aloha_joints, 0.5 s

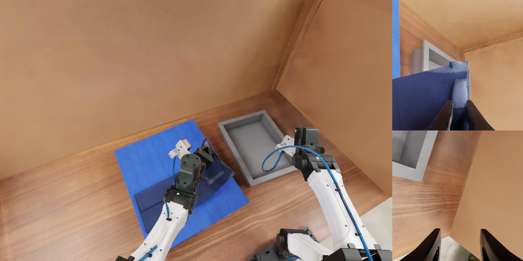R joints -26 64 56 -43 33 -63, 220 -463 235, 22 -73 -65, 31 -58 75, 33. L joints -43 99 66 17 2 -65, 387 -115 257, 68 -68 -27, -11 -46 88, 12. Camera 30 85 905, 55 -25 -80, -41 -91 0
[-0.749, 1.726, 1.148, 0.301, 0.038, -1.132, 0.13, -0.459, 1.115, 0.982, -0.748, 0.585, -1.094, 0.35]

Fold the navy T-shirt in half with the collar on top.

[-0.608, 1.568, 0.819, 0.753, 0.210, -1.343, 0.00, -0.459, 1.115, 0.982, -0.748, 0.585, -1.094, 0.36]
